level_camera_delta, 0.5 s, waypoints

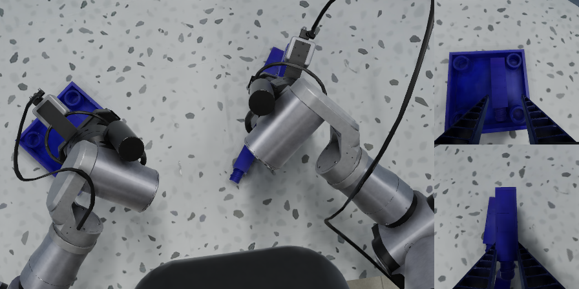R 124 930 269, 9 86 50, 95 7 -30, 30. L -250 929 192, -39 80 45, 69 -7 72, 51. Camera 1012, 0 99 17, 100 0 0

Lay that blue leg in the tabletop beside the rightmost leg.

R339469466506457555485 L559446517532541454502
